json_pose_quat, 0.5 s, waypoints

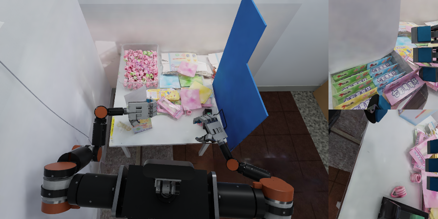R 422 -200 165, 5 37 -93, -99 14 0, 85, tips -100 -51 144, -129 -154 145, -99 -168 142, -74 -188 139. L 521 181 232, 69 25 -68, 51 -83 22, 55, tips -101 57 140, -113 138 143, -78 139 137, -47 148 130. Camera -85 13 1311, 50 2 -86, 6 -100 2
{"right": {"position": [0.422, -0.200, 0.165], "rotation": [0.145, -0.644, 0.740, 0.125], "gripper": 0.085, "thumb": [-0.100, -0.051, 0.144], "index": [-0.129, -0.154, 0.145], "middle": [-0.099, -0.168, 0.142], "ring": [-0.074, -0.188, 0.139]}, "left": {"position": [0.521, 0.181, 0.232], "rotation": [0.007, -0.867, -0.292, -0.403], "gripper": 0.055, "thumb": [-0.101, 0.057, 0.140], "index": [-0.113, 0.138, 0.143], "middle": [-0.078, 0.139, 0.137], "ring": [-0.047, 0.148, 0.130]}}

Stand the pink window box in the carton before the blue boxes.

{"right": {"rotation": [0.146, -0.644, 0.740, 0.126], "gripper": 0.088, "middle": [-0.099, -0.167, 0.142]}, "left": {"position": [0.521, 0.181, 0.227], "rotation": [0.007, -0.868, -0.292, -0.402], "thumb": [-0.100, 0.056, 0.141], "index": [-0.114, 0.138, 0.143], "middle": [-0.078, 0.140, 0.137], "ring": [-0.047, 0.147, 0.130]}}
